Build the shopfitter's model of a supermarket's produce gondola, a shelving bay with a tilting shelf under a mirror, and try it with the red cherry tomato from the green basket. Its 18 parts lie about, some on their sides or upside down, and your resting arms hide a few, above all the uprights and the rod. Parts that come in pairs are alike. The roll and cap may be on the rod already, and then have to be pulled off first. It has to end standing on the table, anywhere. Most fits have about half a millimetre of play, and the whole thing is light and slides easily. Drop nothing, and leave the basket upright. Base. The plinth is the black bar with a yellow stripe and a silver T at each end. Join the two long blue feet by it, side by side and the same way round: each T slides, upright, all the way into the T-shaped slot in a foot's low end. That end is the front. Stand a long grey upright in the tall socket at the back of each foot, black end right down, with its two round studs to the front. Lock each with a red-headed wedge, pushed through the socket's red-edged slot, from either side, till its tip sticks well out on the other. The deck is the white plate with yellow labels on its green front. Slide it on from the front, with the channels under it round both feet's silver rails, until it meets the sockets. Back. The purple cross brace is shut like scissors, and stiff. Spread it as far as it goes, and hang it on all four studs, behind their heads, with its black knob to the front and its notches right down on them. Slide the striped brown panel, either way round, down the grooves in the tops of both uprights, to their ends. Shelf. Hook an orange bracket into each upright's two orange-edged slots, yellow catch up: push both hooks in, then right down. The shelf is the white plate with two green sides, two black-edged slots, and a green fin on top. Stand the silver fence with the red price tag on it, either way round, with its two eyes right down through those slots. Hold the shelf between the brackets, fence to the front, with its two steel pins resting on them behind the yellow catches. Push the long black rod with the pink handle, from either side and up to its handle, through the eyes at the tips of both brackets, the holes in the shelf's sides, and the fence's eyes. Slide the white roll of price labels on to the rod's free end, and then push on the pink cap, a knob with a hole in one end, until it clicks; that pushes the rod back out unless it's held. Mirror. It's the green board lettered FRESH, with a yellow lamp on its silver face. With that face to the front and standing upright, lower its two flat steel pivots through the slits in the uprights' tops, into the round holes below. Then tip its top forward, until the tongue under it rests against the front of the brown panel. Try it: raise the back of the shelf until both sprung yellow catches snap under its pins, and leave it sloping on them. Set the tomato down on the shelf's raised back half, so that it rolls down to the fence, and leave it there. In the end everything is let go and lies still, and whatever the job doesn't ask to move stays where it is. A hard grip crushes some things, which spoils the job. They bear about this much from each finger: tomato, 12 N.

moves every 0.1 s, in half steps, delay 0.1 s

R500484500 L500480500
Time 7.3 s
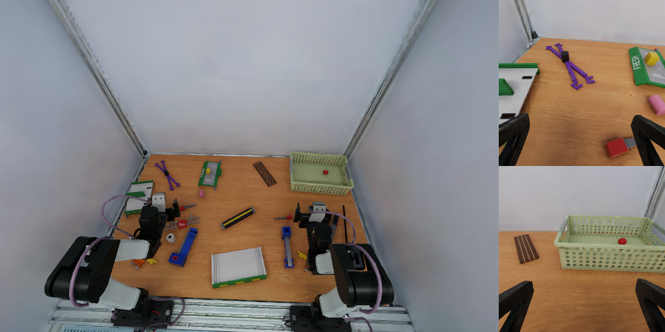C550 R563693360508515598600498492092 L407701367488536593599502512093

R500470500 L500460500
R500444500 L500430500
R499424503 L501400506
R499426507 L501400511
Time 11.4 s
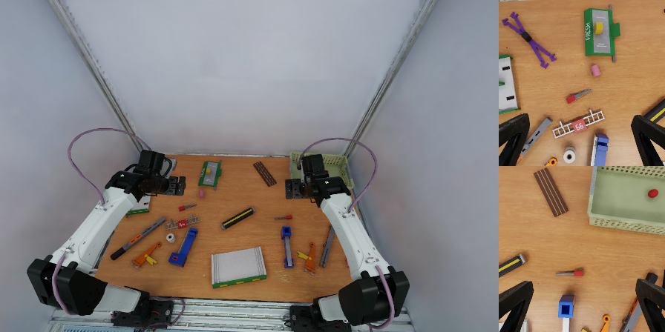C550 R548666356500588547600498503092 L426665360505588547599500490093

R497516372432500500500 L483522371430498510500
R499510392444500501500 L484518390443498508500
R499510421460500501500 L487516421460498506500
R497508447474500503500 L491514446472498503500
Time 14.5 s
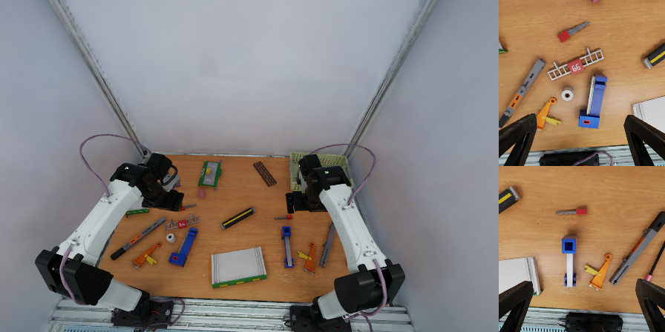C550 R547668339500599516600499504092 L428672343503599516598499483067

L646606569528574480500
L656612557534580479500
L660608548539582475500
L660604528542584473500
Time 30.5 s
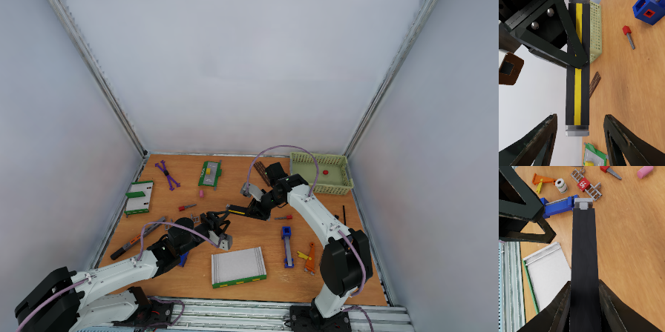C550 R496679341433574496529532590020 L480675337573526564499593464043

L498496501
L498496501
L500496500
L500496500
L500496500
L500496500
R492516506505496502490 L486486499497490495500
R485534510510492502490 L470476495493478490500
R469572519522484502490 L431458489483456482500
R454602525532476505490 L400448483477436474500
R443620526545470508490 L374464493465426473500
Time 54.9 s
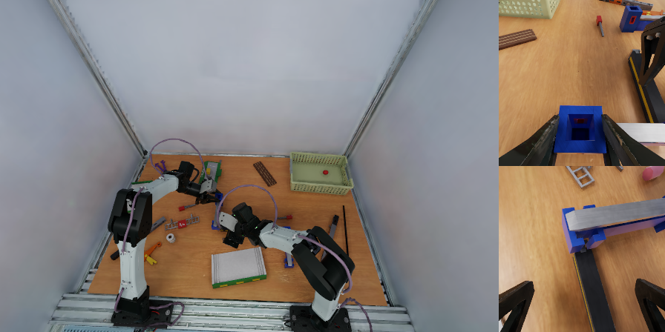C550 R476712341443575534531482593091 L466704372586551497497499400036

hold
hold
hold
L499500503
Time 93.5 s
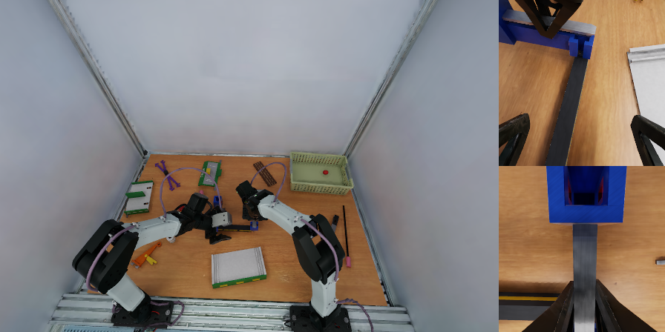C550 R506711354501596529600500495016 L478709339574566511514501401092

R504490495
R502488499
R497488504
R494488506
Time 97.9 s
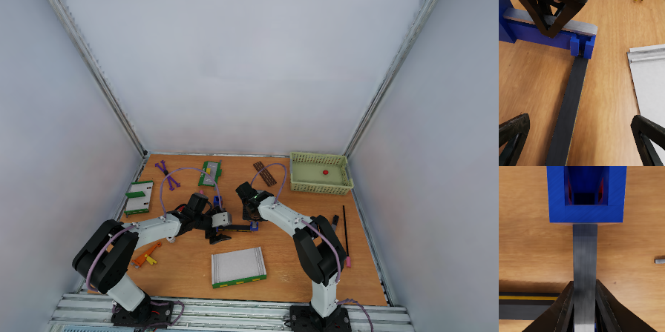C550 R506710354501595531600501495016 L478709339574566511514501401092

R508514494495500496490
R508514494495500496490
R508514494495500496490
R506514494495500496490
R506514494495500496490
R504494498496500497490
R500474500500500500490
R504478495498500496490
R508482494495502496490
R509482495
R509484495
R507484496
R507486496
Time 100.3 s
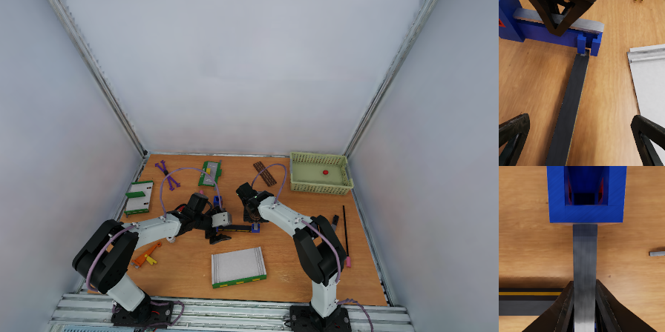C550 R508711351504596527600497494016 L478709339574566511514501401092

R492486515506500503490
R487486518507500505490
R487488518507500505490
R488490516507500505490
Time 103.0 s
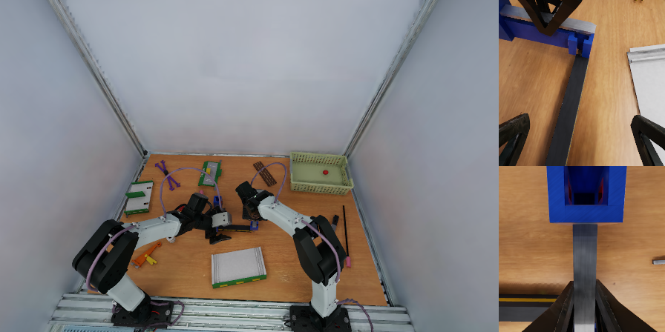C550 R506710355501595531600500494016 L478709339574566511514501401092

R510516488495500496490
R510516488495500496490
R510516488495500496490
R508516489495500496490
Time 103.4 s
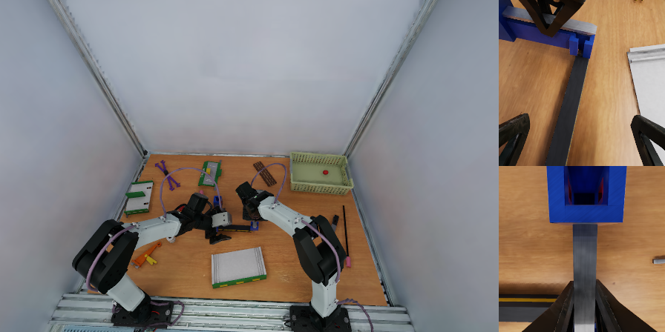C550 R506710354501595532600500494016 L478709339574566511514501401092

R508516489495500496490
R510516488495500496490
R508516489495500496490
R508516489494500497490
R508516489494500497490
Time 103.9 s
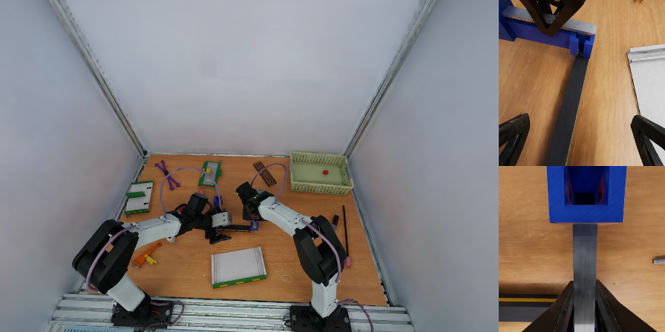C550 R506710354501595532600501494016 L478709339574566511514501401092

R508516489494500497490
R506504490493500495490
R504492491493500495490
R504494491493500495490
R502496492494500494490
R502496495495500496490
R500496496495500496490
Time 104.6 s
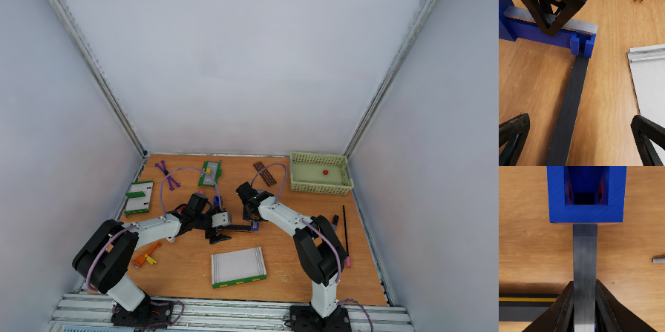C550 R506710354502595531600500494016 L478709339574566511514501401092

R503496496495500496490
R503496496495500496490
R503496496495500496490
R501496497495500496490
R501496497
R501494497
R502494499
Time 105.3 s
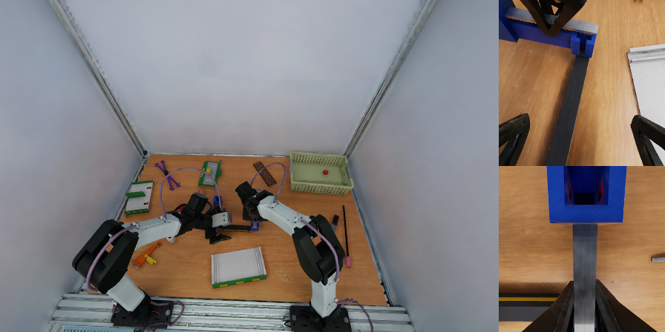C550 R506711354503595530600499494016 L478709339574566511514501401092

R502494499
R499494503
R497492506
R497492506
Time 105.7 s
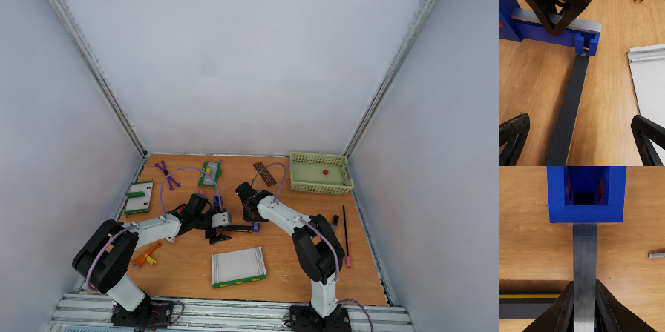C550 R507711353504596528600497494016 L478709339574566511514501401092

R499484503503500501490
R501474497500500500490
R498478501503500501490
R493480508507500505490
R488482516511500508490
R488484516511500508490
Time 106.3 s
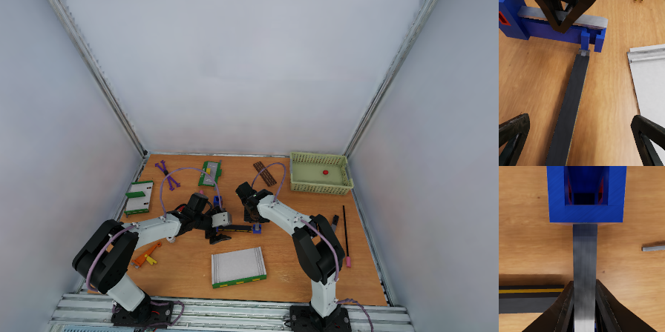C550 R509711351507597525600494494016 L478709339574566511514501401092

R488486516511500508490
R488488516511500508490
R488488516511500508490
R487490514509500509490
R489490513509500509490
R489490513509500509490
R489490513509500509490
R488490511508500507490
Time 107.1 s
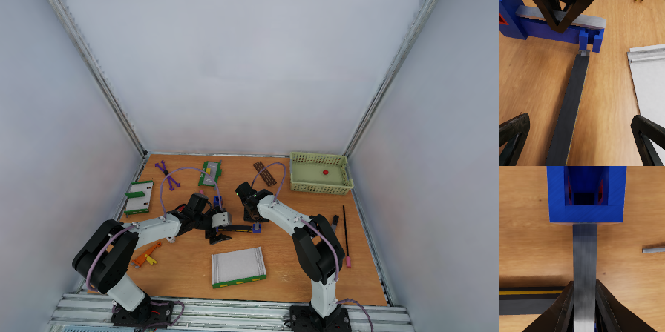C550 R508710352506596526600495494016 L478709339574566511514501401092

R490492507508500507490
R495492503505500504490
R497494499
R497490499
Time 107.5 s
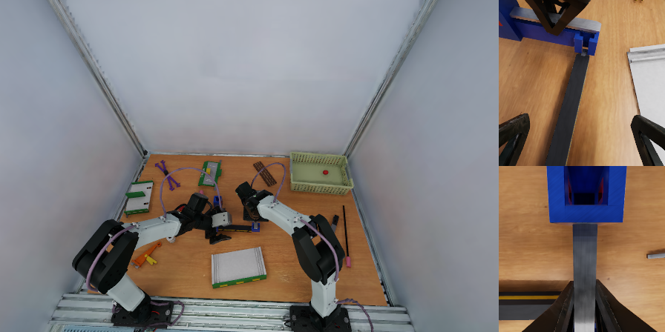C550 R507711353505596528600497494016 L478709339574566511514501401092

R497490499
R499492498
R499496498
hold
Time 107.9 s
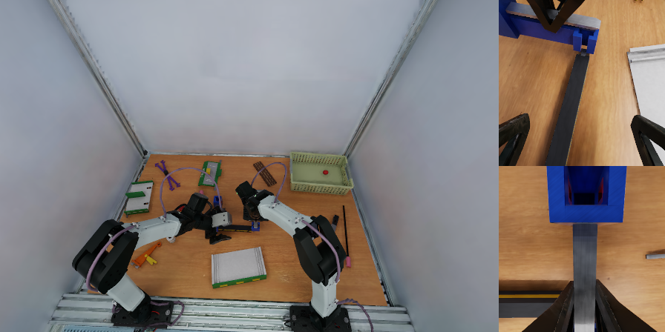C550 R507709353504595530600498494016 L478709339574566511514501401092

hold
R501504497
hold
R499502498
R499502498
R499502498
R499502498
R499502498
R501506497
R501508497
R501510497
R501512497
R501516497
R500518500
R498520501
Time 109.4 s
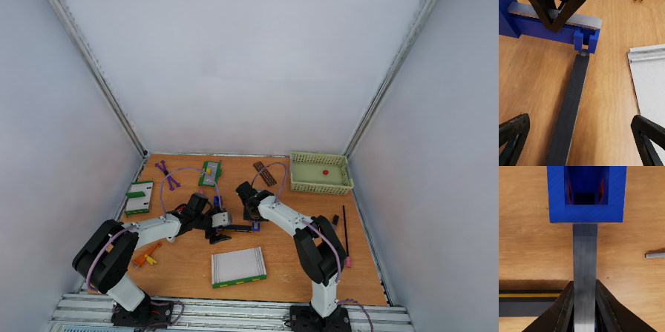C550 R508710353504596529600498494016 L478709339574566511514501401092

R497520504
R497520504
R497518504
R497516504
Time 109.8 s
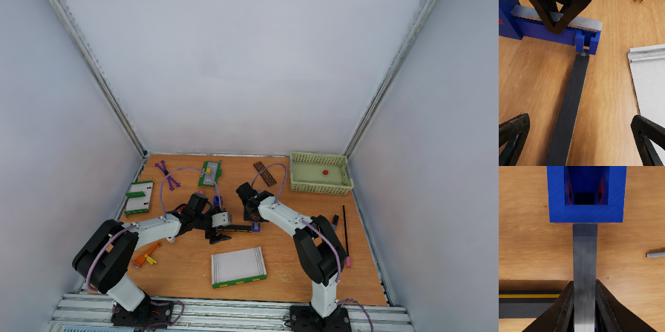C550 R508711353504596529600498494016 L478709339574566511514501401092

R496514505
R496514505
R496514505
R496514505
R497514504
R497514504
R502510499
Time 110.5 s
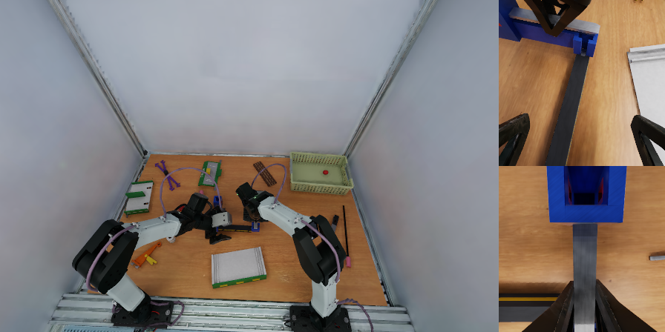C550 R507712354504595530600498494016 L478709339574566511514501401092

hold
R502498499
R502496499
R502496499
R502496499
R502496499
R501496497
R501496497
R501496497
hold
R502508499
R500516500
R501518502
R499524503
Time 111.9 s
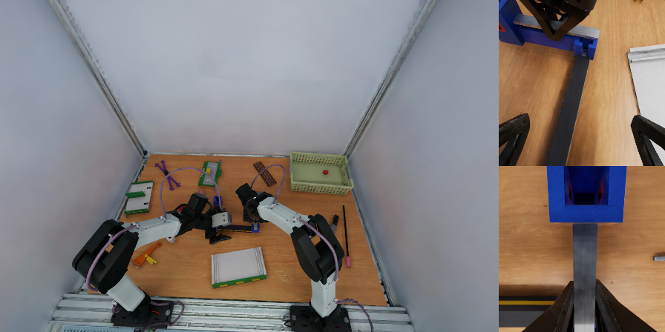C550 R507713353504596529600498494016 L478709339574566511514501401092

R497528504
R497532504
R497532504
R498528505
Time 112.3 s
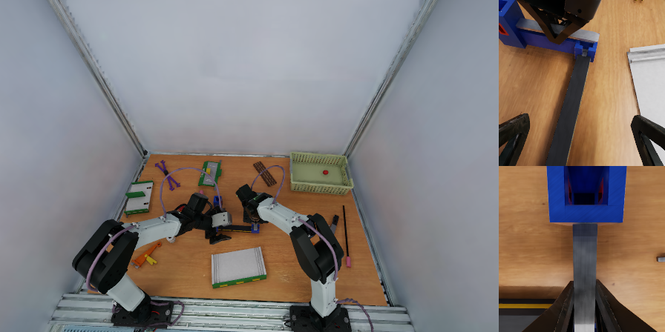C550 R507715353504596529600498494016 L478709339574566511514501401092

R498524505
R499524503
R499522503
R497518504
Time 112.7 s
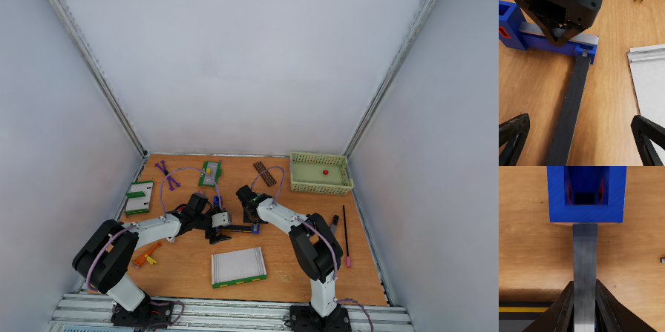C550 R507716353504596529600498494016 L478709339574566511514501401092

R500516504
R500516504
R500514504
R497514504
R497512504
R499512503
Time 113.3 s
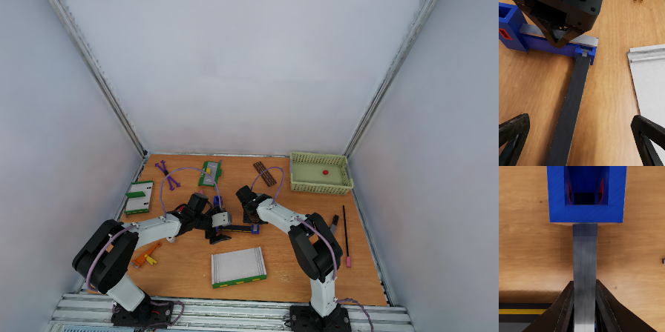C550 R507717353504596529600498494016 L478709339574566511514501401092

R500508504
R499504503
R499504503
R499504503
R502504504
R501504502
R499504503
R499504503
R501504502
R502504504
R499504503
R501504502
R502504499503502501490
R503504501
R502506499
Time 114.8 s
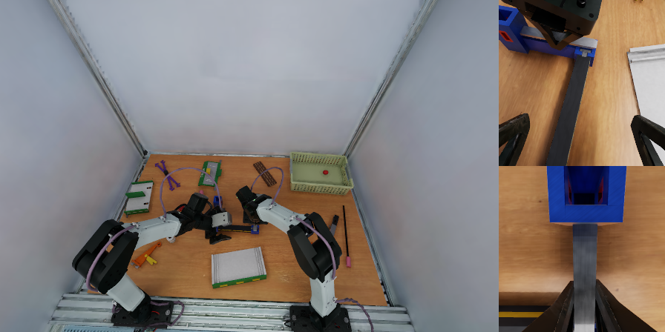C550 R507717353503596529600498494016 L478709339574566511514501401092

R504508500
R504508498
R504506500
R503504501
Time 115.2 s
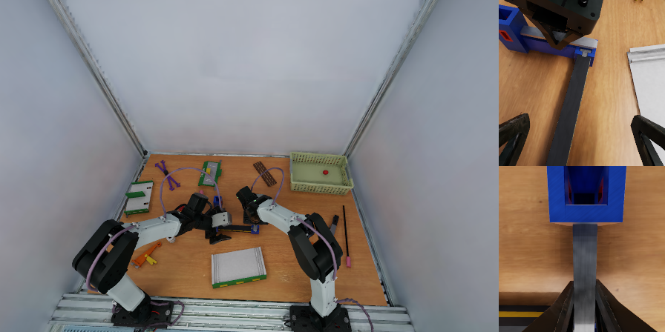C550 R507717353503595530600499494016 L478709339574566511514501401092

R503506501
R502506499
R502504499
R503506501
R503506501
R503506501
R503506501
R503506501
R503504501
R503506501
R503506501
R503506501
R503504501
R500504500
hold
R500506500
R502510499
R504512495
R507516492
R502516492
R498514492
R497514495
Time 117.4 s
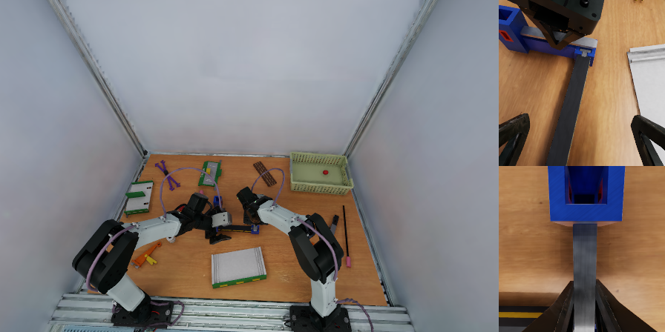C550 R507717353502595531600500494016 L478709339574566511514501401092

R497514499
R500514500
R504514500
R507514496
R507514492
R502508495
R497504499
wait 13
R500502500501502497490
R501502502503502496490
R502506499
R504512498
R508516494
R510522490
R508522489
R501522488
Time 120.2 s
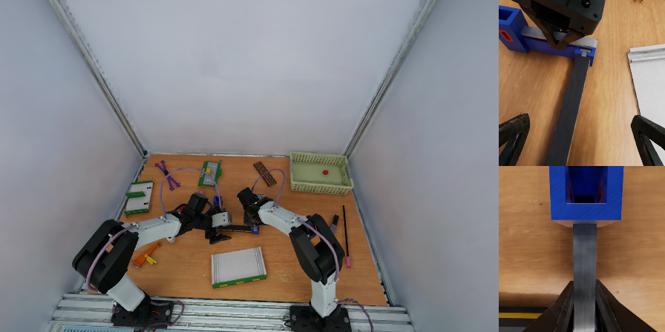C550 R507717353501594533600501494016 L478709339574566511514501401092

R501522493499502494490
R500522496497500495490
R505522497
R508522498
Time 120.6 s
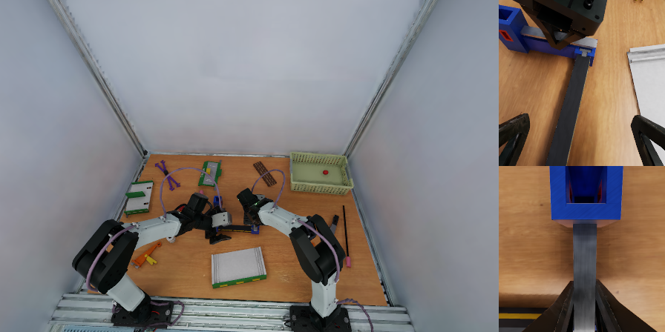C550 R507717353502594534600500493016 L478709339574566511514501401092

R510522493
R510522488
R502514492
R499504498495500496490
R502504499495500496490
R502504499495500496490
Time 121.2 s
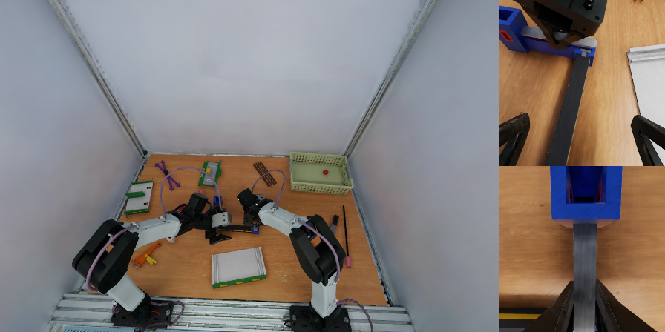C550 R507718354502594534600500493016 L478709339574566511514501401092

R502504499495500496490
R502504499495500496490
R502504499495500496490
R502504499495500496490
R502504499495500496490
R502504499495500496490
R502504499495500496490
R502504499495500496490
R502504499495500496490
R502504499495500496490
R502504499495500496490
R502504499496500497522
R502502499496500497522
R502502499496500497520
R503488496499500498500
R501476497
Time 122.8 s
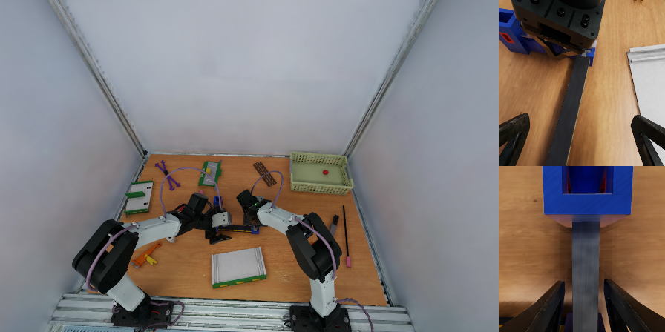C550 R507721354503594533600499493037 L478709339574566511514501401092

R502476499
R500476500
R498478501
R496480502
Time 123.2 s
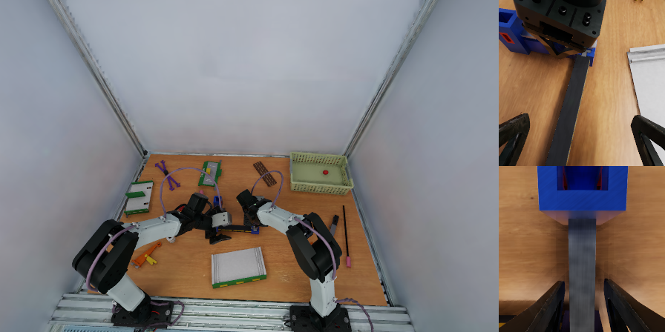C550 R507720353504595532600498493037 L478709339574566511514501401092

R498486501
R498494501
hold
hold
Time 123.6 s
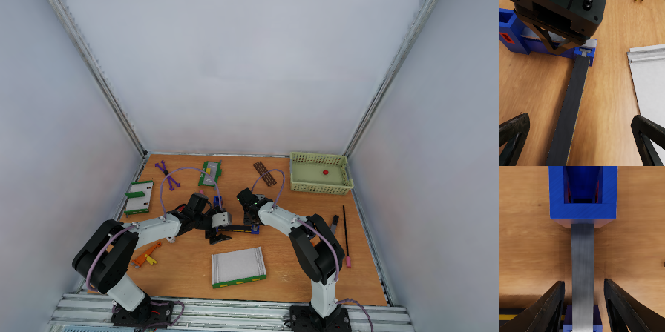C550 R507718354503594534600499493037 L478709339574566511514501401092

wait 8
R500492496 L486484496505506497500
R500482491 L471468493510510497500
R499466485 L442438481519518492460
R499450480 L418412469526524489460
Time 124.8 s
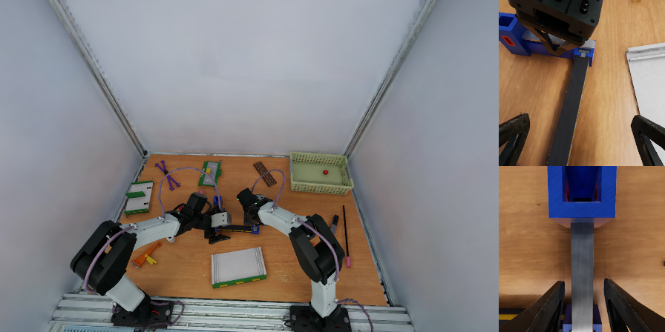C550 R508718353503594533600499493037 L477706339574566512512504401086

R497440481 L396430479518514499465
R497440481 L390460486506504511490
R518450488498496501500 L380512510485484531494
R538460491495492498500 L373538534471466543500
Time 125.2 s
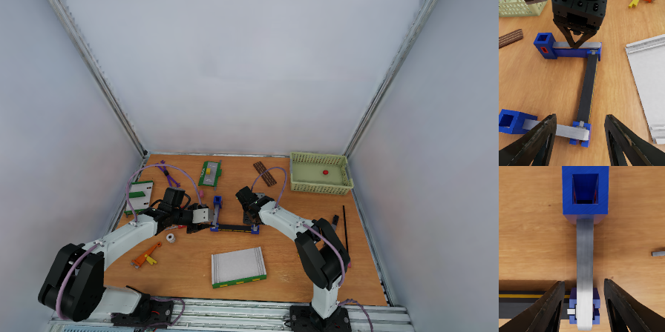C550 R507710352502594534600500493037 L461694341575564519511517402045

R580446498491482496500 L356544545463452554500
R615430499487474498500 L342554544458444561500
R646412488488464499500 L324556524452440567500
R652402471487454500500 L314550509450438568500
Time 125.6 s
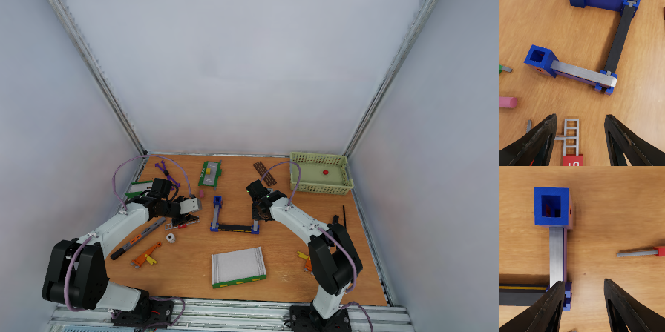C550 R522700354502594533600499497037 L439698351550583525532509406045

R646404442489444501500 L307538488446438570500
R637412422489436501500 L303528472446440568500
R617424410492436502500 L309524448443446567500
R598434400495436503500 L312524428442450565500
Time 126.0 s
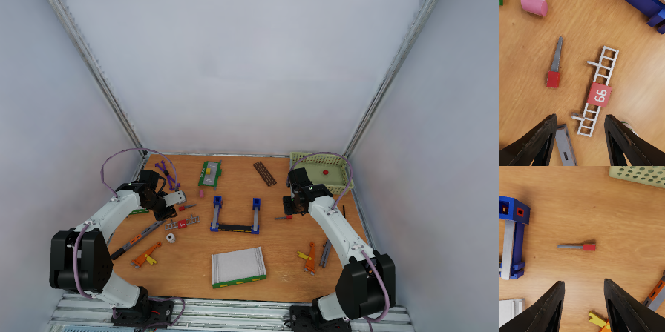C550 R546684350499594534599497511037 L416700353521596519554505416045

R561456411495442503500 L330536403439460560500
R532474424494450506500 L343544389437468556500
R500494450492460506500 L384552401446480543500
R488506470493472508500 L417556417457488530500
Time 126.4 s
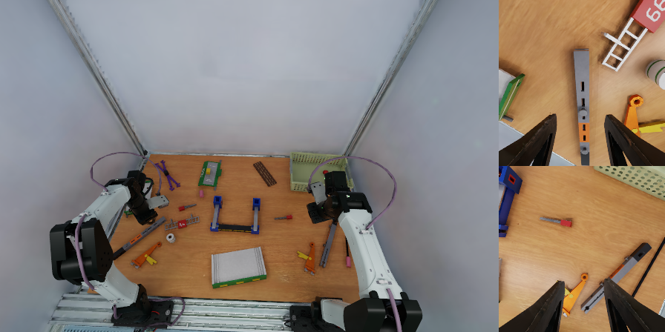C550 R560675339494593535596495529037 L392704345493600499569504427045

R483508484493480508500 L451550438469494519500
R485508490496488509500 L470544453477496512500
R486508491496490509500 L479530470484498508500
R487506493496492509500 L485522476488498507500
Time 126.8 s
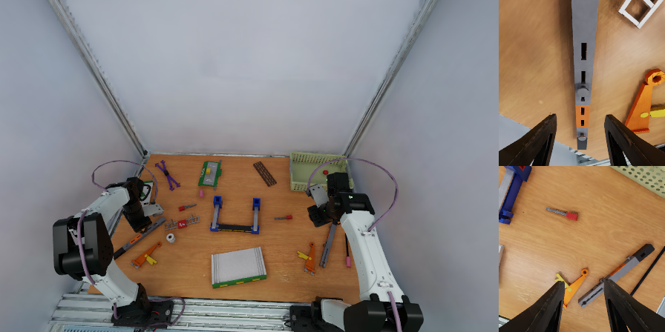C550 R559675337491594533593496537037 L385710338485598487571502429045

R490506494498494508500 L488516477488498504500
R493506495497496506500 L489514474488498504500
R496506497 L490514473488498504500
R498506496 L490514473488498504500
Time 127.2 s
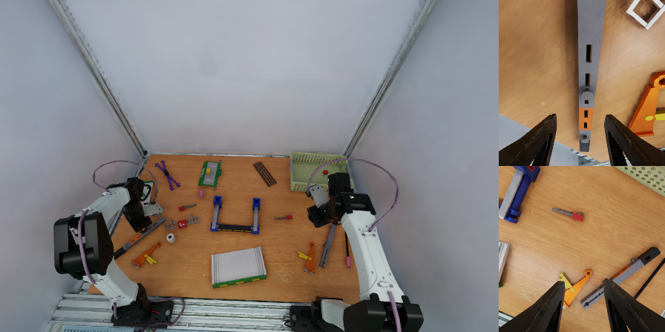C550 R558675337487594532592499539037 L385711339484598487571502429045

R499506498 L492512477488498504500
R500506500 L494508485492498502500
R502506499 L497504490
R502506499 L500500491
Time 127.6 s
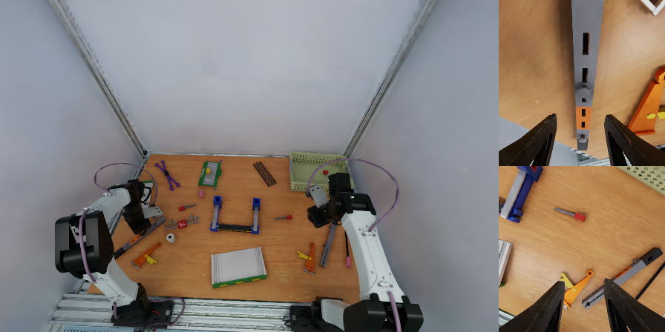C550 R557675336486594532592500540037 L384712336482597484571501430045

R502506499 L501498493
R502506499 L502498495
R502504499 L503498496
R502504499
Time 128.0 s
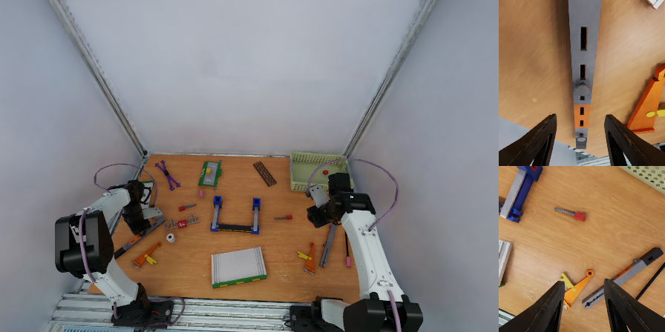C550 R557675336486594531592500540037 L383712335482597482571500430045

hold
hold
hold
hold
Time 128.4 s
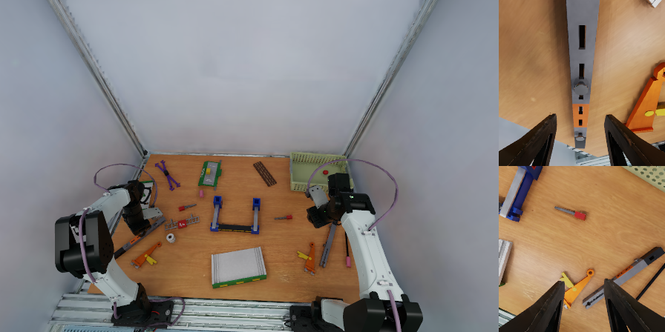C550 R557676336486594531592501540037 L383713335482597482572500430045

hold
L497514499
L495526496
L494534497
L491526505
L490524512
L491524514
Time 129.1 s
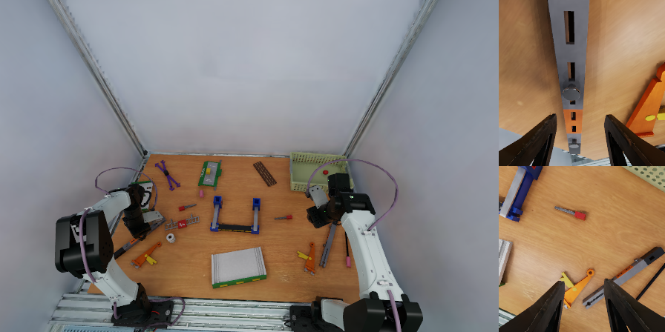C550 R557676336486594531592501540037 L383716333483597480573499431045

L492526511
L493526508503504501500
L493526508
L491524509
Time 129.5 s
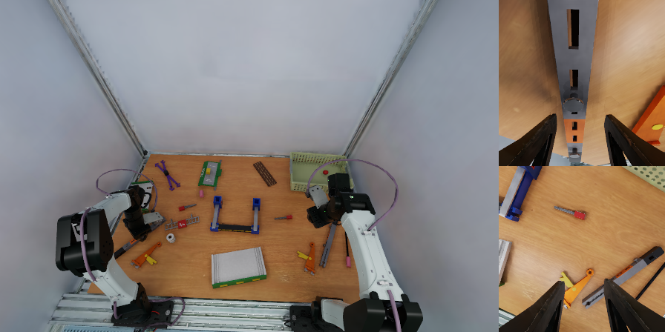C550 R557676336486594531592500540037 L383719332483597480573499431045

L491520509
L492514511
L495508512
L495506512
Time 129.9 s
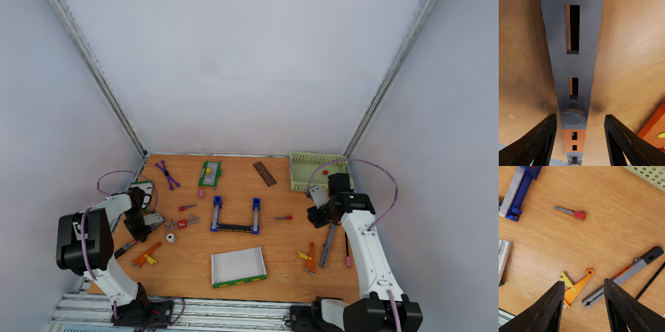C550 R557676336486594531592500540037 L382721332483597480573499432045

L496506509
L496504509
L497502506
L497500504
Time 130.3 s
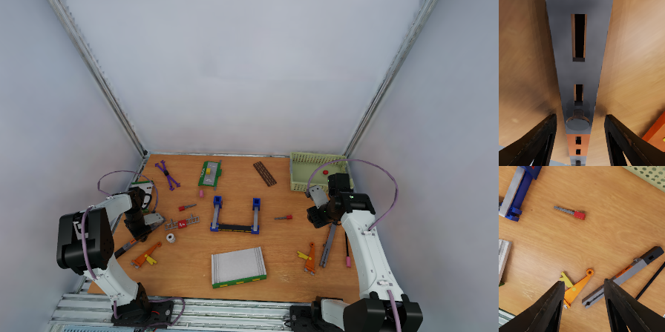C550 R557676336486594531592500540037 L382721333483597481572500430045

hold
hold
hold
L500500500498500501460
